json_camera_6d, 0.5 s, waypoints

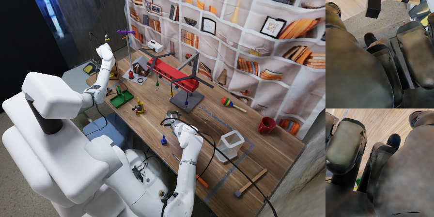R 72 75 1202, 45 -6 89, 73 60 -33, 22, tips -41 -145 241, -40 -175 241, -18 -139 143, 9 -133 147, 29 -139 138. L -390 -397 1610, 32 40 86, -71 -50 50, 41, tips -15 149 233, -16 200 233, 1 151 133, 23 148 131, 42 154 122. Camera 1185, 0 -60 -80
{"right": {"position": [0.072, 0.075, 1.202], "rotation": [0.512, -0.799, -0.314, 0.732, 0.598, -0.327], "gripper": 0.022, "thumb": [-0.041, -0.145, 0.241], "index": [-0.040, -0.175, 0.241], "middle": [-0.018, -0.139, 0.143], "ring": [0.009, -0.133, 0.147], "little": [0.029, -0.139, 0.138]}, "left": {"position": [-0.390, -0.397, 1.610], "rotation": [-0.630, 0.767, -0.123, -0.708, -0.502, 0.497], "gripper": 0.041, "thumb": [-0.015, 0.149, 0.233], "index": [-0.016, 0.200, 0.233], "middle": [0.001, 0.151, 0.133], "ring": [0.023, 0.148, 0.131], "little": [0.042, 0.154, 0.122]}}

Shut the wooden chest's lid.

{"right": {"position": [0.072, 0.075, 1.202], "rotation": [0.512, -0.799, -0.314, 0.732, 0.598, -0.327], "gripper": 0.024, "thumb": [-0.041, -0.146, 0.241], "index": [-0.040, -0.175, 0.241], "middle": [-0.018, -0.139, 0.143], "ring": [0.009, -0.133, 0.147], "little": [0.029, -0.139, 0.138]}, "left": {"position": [-0.389, -0.382, 1.621], "rotation": [-0.630, 0.767, -0.122, -0.708, -0.502, 0.497], "gripper": 0.039, "thumb": [-0.015, 0.149, 0.233], "index": [-0.016, 0.200, 0.233], "middle": [0.001, 0.151, 0.133], "ring": [0.023, 0.148, 0.131], "little": [0.042, 0.154, 0.122]}}
